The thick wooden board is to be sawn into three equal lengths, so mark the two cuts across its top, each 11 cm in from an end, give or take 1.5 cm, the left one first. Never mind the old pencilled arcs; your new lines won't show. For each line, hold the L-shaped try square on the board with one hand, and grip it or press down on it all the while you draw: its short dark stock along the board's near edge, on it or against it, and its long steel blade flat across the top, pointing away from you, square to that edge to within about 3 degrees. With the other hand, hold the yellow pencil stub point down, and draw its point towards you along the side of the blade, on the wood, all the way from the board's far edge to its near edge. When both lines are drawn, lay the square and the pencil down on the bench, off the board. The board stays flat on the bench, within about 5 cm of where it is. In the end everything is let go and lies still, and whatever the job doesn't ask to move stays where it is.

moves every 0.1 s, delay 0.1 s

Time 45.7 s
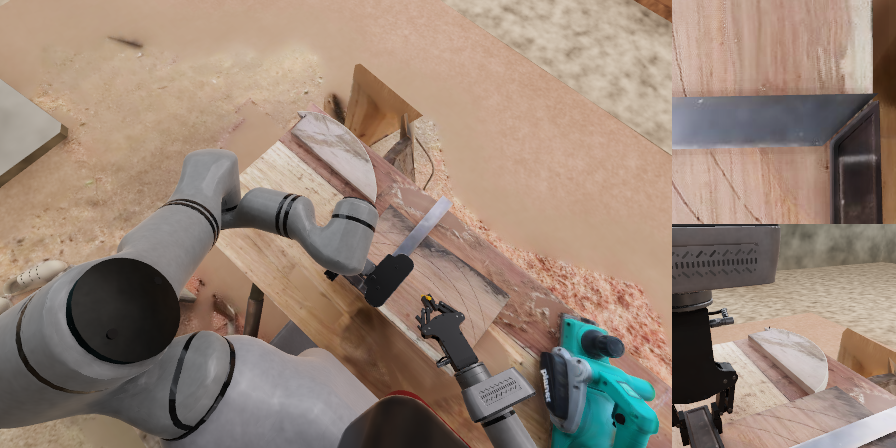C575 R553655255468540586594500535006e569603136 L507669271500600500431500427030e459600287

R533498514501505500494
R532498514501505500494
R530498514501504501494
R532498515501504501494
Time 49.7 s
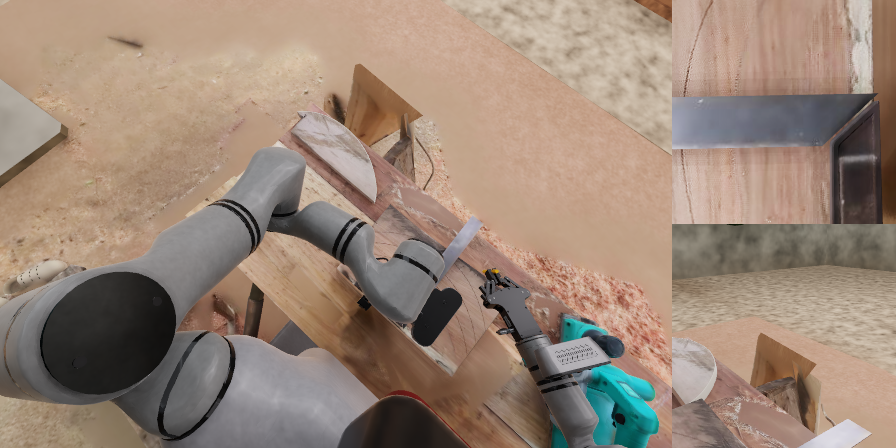C575 R585655267482539590598499520006e578604149 L527666253500600499432499426030e483596285

L508500489e513496495
L501500498
hold
hold
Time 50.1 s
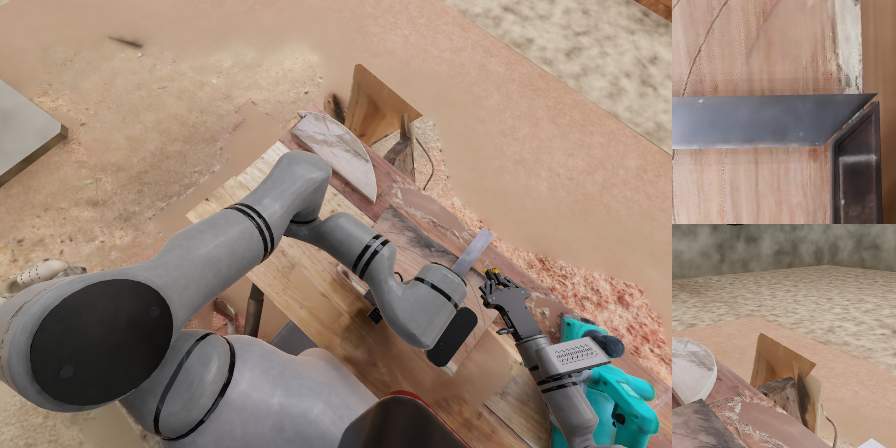C575 R585655267482539590598499520006e578604149 L529667250500600499431499427030e489594283

hold
L500502501
L501503501
L501504501
L501503501
L500503500e503493505
L500503500e504492506
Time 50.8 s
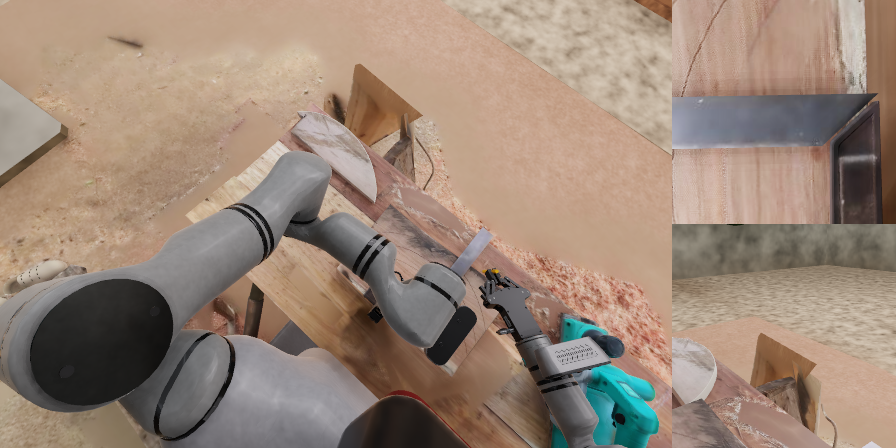C575 R585655267482539590598499520006e578604149 L529668250500600499432499427030e489594283

L501503502
L501503502
L500503501
L500503500
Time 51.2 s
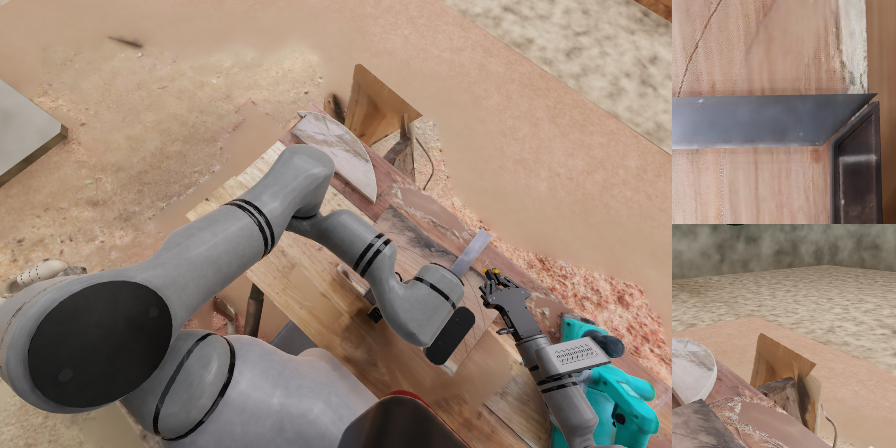C575 R585655267482539590598499520006e578604149 L529669250500600499431499427030e490592285

L500503500e503494503
L500504500e504493504
L500500500
hold
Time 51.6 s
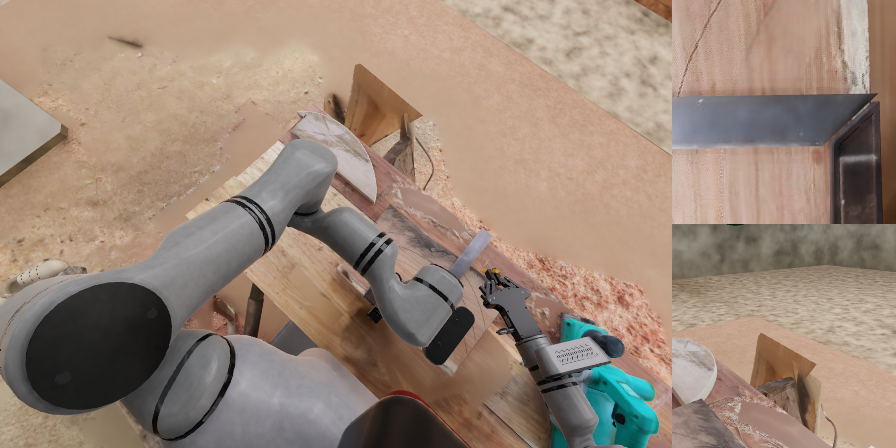C575 R585655267482539590598499520006e578604149 L529669250500600499432500427030e490591286

hold
hold
L500501500
L500502500
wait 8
R499503501
R497505503
R497504503
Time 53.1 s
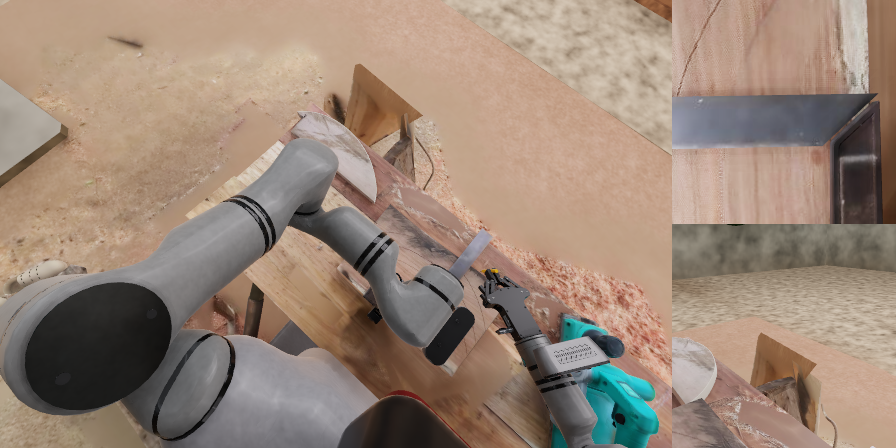C575 R585655268482538590598499520006e577605149 L529669250500600499431500427030e490590286

R497505502
R498507502
R498506502
R499505502
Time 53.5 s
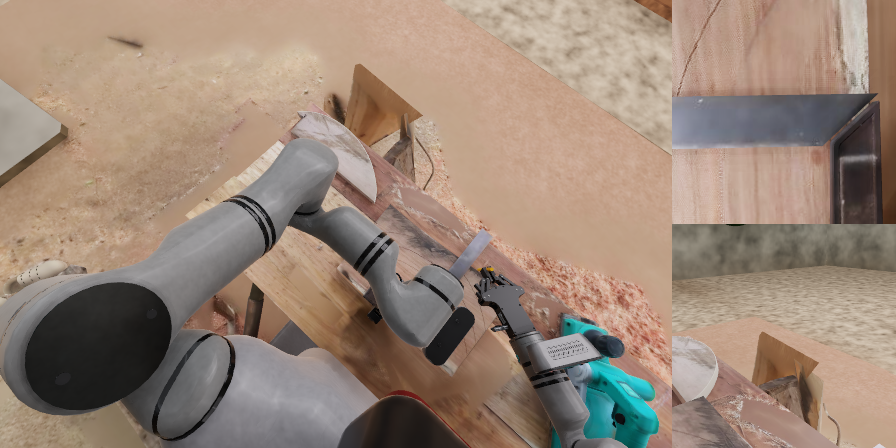C575 R584657269481538590598500520006e576606151 L529669250500600499431500427030e490590286

R499507501
R499505501
R498505501
R499506501
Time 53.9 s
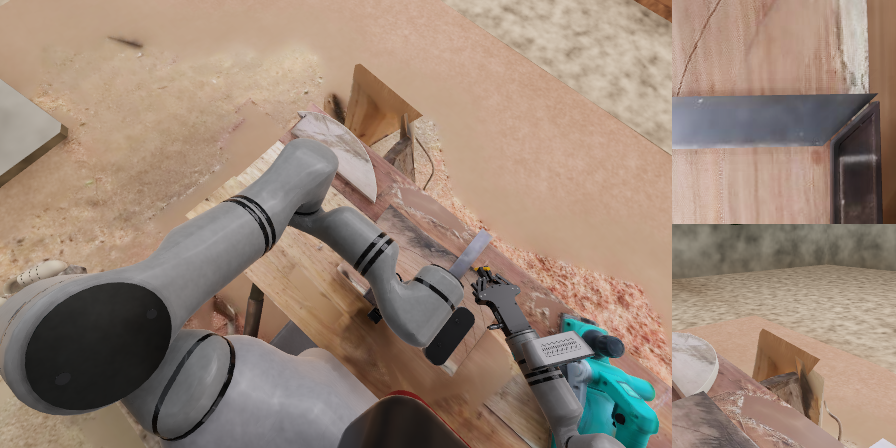C575 R583659269482538590598499520006e575607152 L529669250500600499431500427030e490590286

R499505501
R500503501
R500504500
R500505500
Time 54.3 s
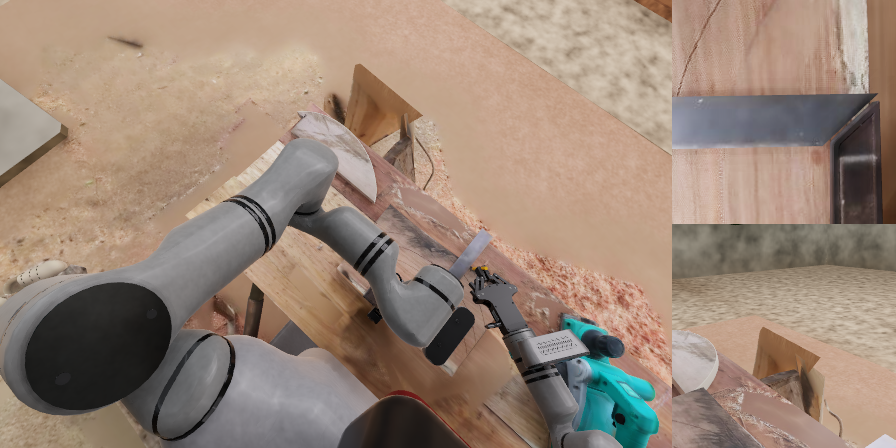C575 R583661269482539590598499520006e575607153 L529669250500600499431500427030e490590286

R500504500
R500502500
R500502500
R500503500
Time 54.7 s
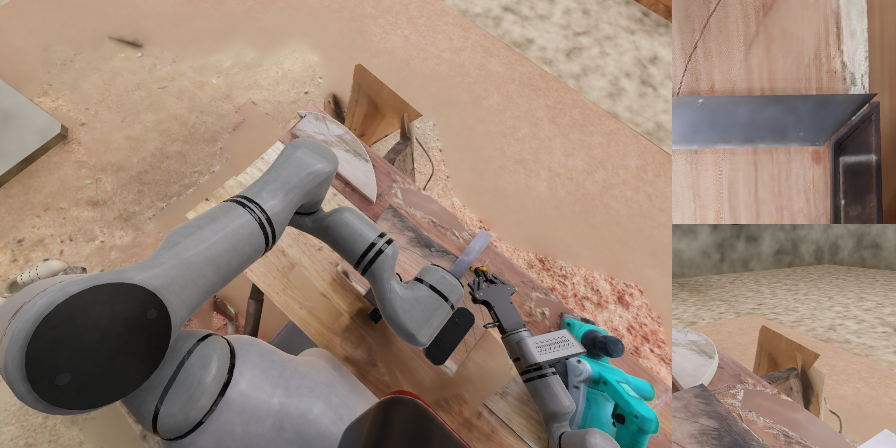C575 R583662269481538590598499520006e574608154 L529669250500600499431500427030e490590286

R500504500
R500503500
R500500500
hold
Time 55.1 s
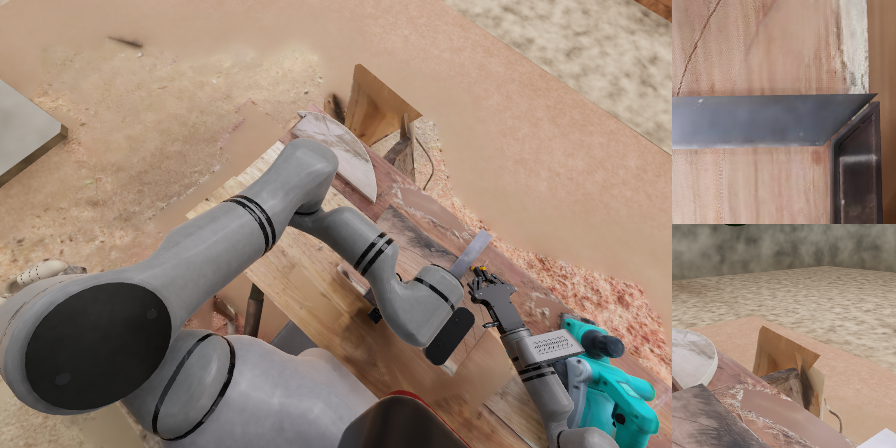C575 R583662270481538591598500520006e574608154 L529669250500600499431500427030e490590286

hold
R501502499
R501502499
hold
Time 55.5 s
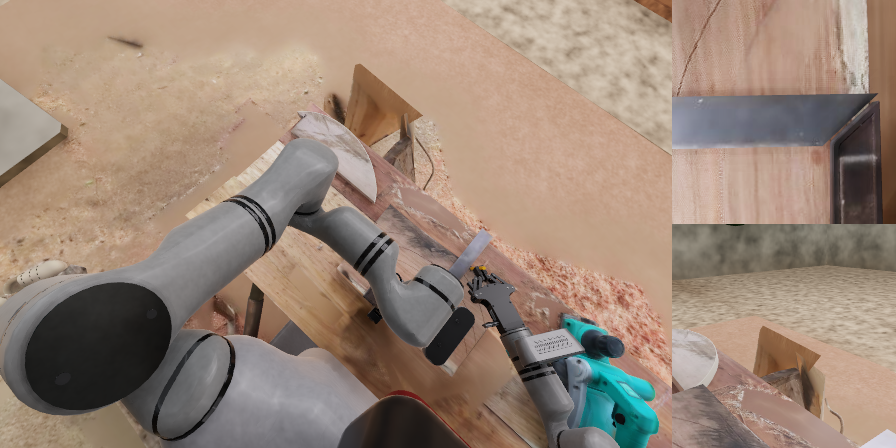C575 R583662270481538591598500520006e574608154 L529669250500600499431500427030e490590286

hold
R501502499
R502503499
R499502497
R496502494
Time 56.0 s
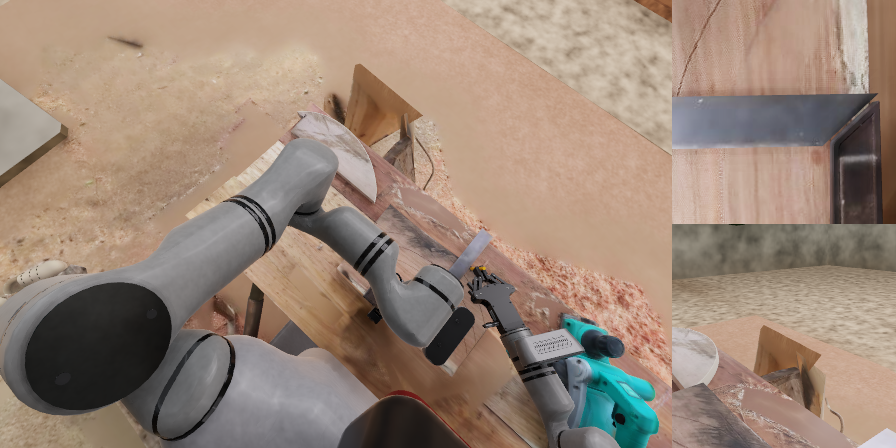C575 R583662270481538591598499521006e573608153 L529669250500600499431500427030e490590286

R491502489
R490503486
R487503481
R483502478
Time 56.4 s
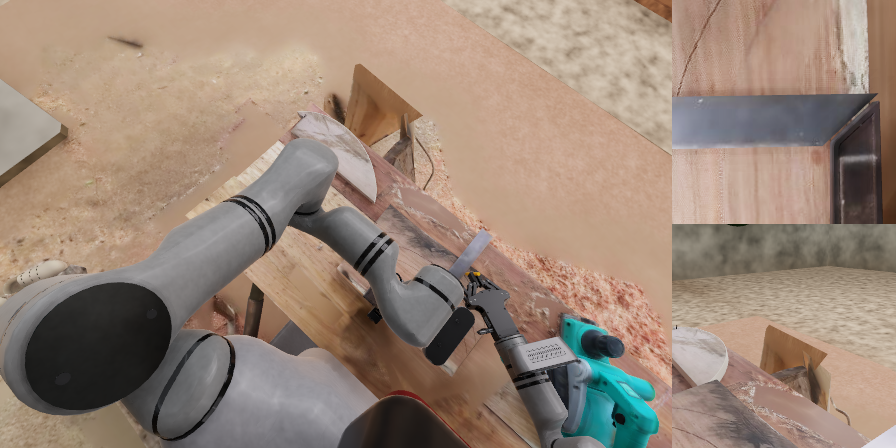C575 R578662265481538591598499521006e570608148 L529669250500600499431500427030e490590286

R482503476
R482503476
R482503476
R482503476
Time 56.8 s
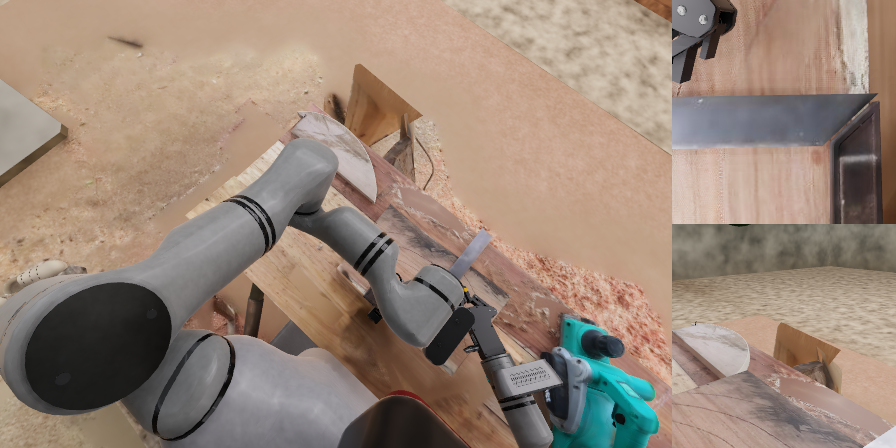C575 R570662256481538591598499521006e563608140 L529669250500600499431500427030e490590286

R482503476
R481503476
R480503476
R480503476
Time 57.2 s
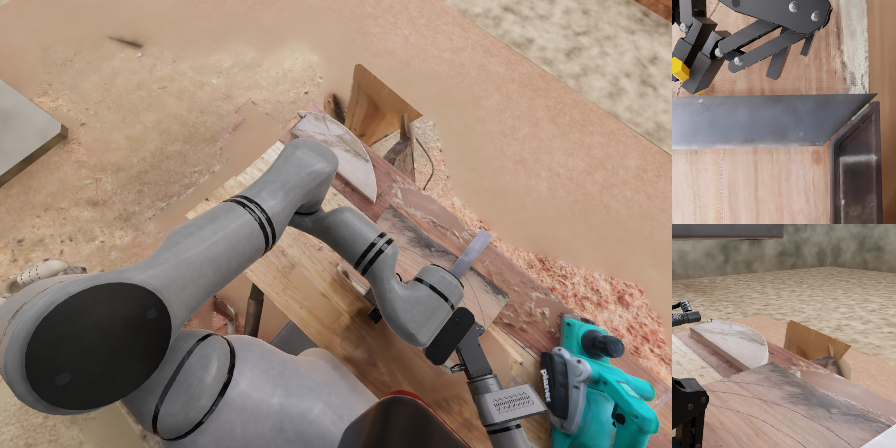C575 R562662247482538591598499520006e555606132 L529669250500600499431500427030e490590286

R480502476
R480502476
R481503477
R485502481
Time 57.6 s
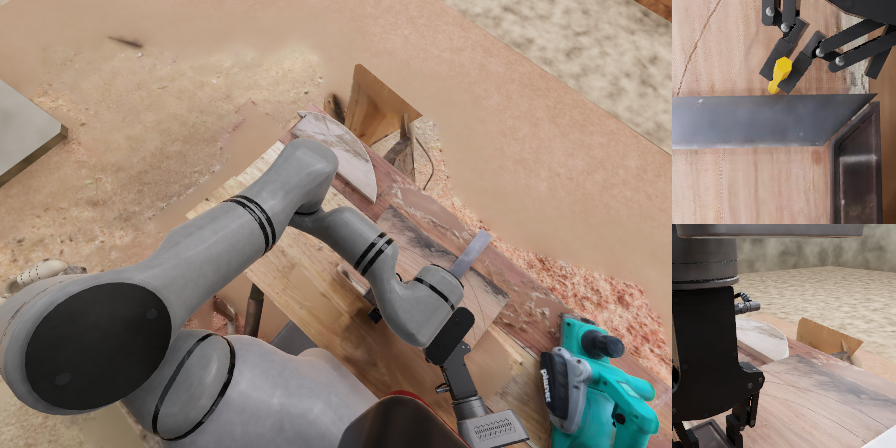C575 R555662239482538591598498520006e547603127 L529669250500600499431500427030e490590286

R487502484
R492502490
R493502492
R493502492
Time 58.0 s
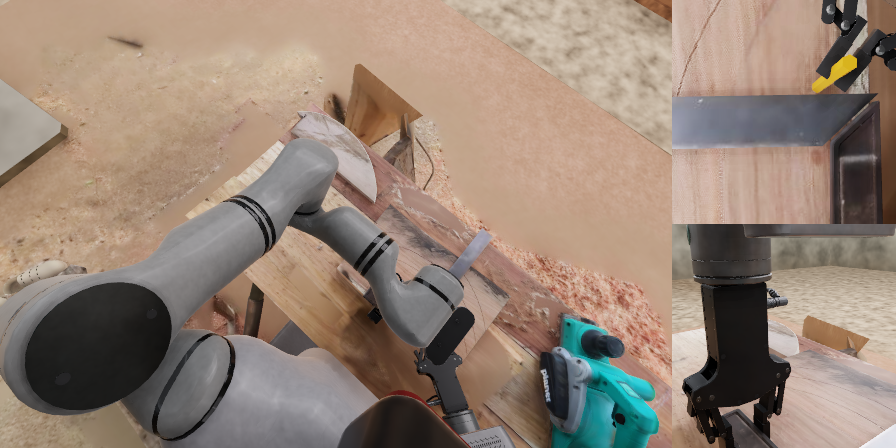C575 R551662235482538591598499520006e542601124 L529669250500600499431500427030e490590286

R493502491
R494502492
R494502492
R494502492
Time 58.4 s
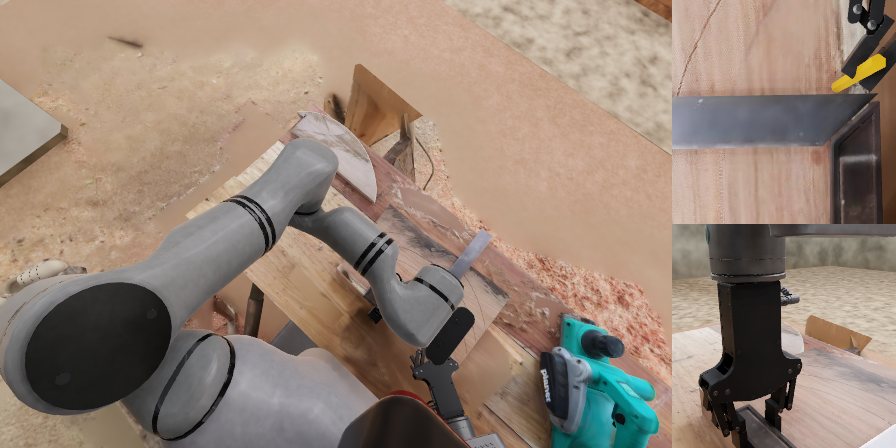C575 R549662232482538591598499520006e540599123 L529669250500600499431500427030e490590286

R494502493
R495502494
R497502496
R498502497
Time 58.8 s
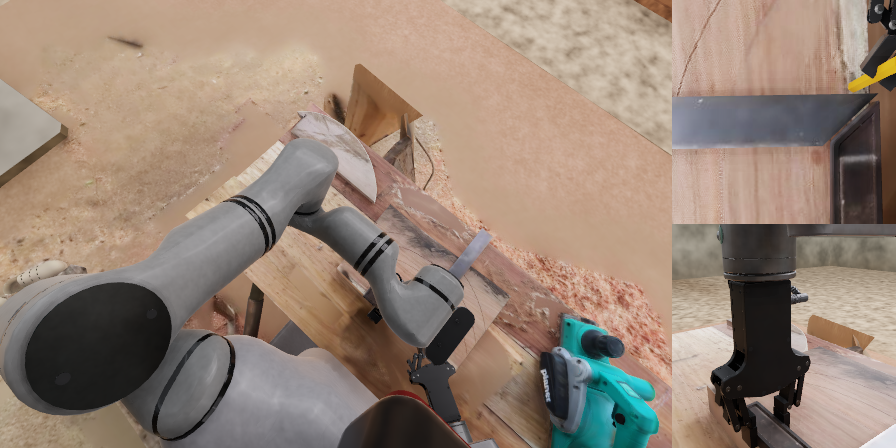C575 R548662231482538591598499520006e538598122 L529669250500600499431500427030e490590286

R498502498
R498502498
R499502498
R499502498
R499502498
R499502498
R499502498
R499502498
R499502498
R495502494
R492502490
R494500491
R498498493
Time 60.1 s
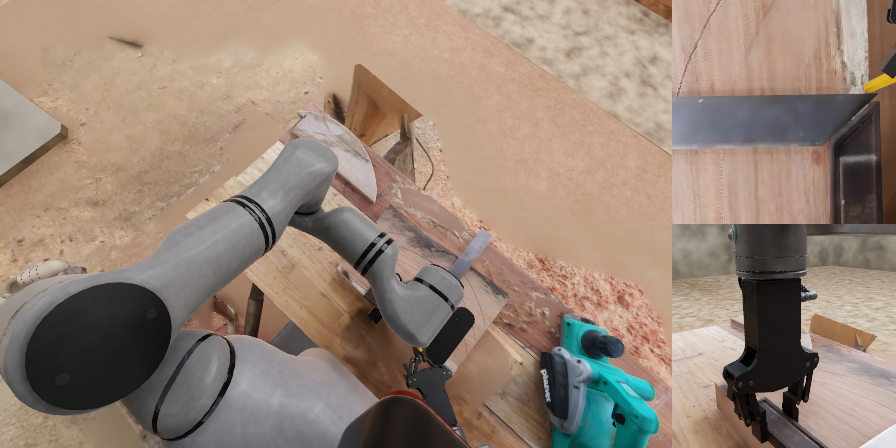C575 R545663228481539590598499520006e536597121 L529669250500600499431500427030e490590286

R502492497
R503488498
R511485490497501502494
R519485482493501504494
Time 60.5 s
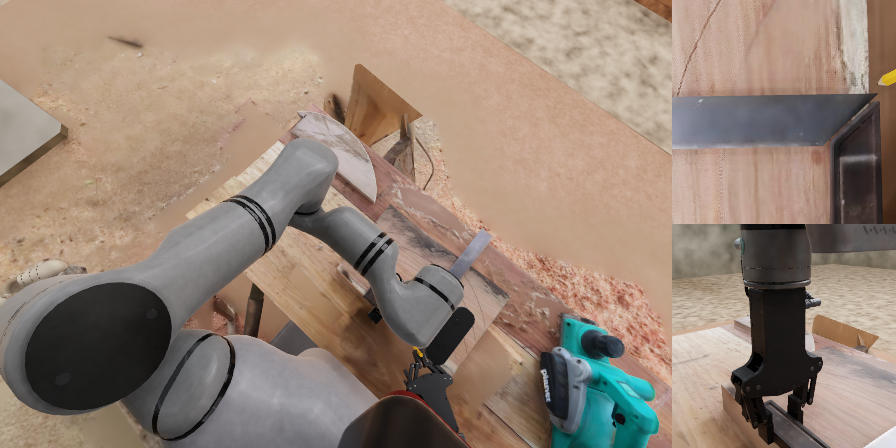C575 R546659226481539590598502520006e539593118 L529669250500600499431500427030e490590286

R518490482489500505494
R513494486486500506494
R511496488485500506494
R513498487485500505494
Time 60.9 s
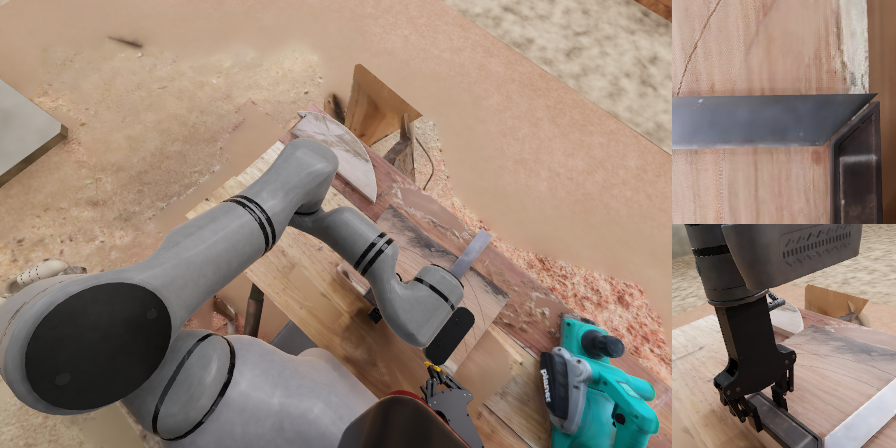C575 R552656219477554581597518515006e553583112 L529669250500600499431500427030e490590286

R513499488485500504494
R512499488485501504494
R513500488485501504494
R513501488485501504494
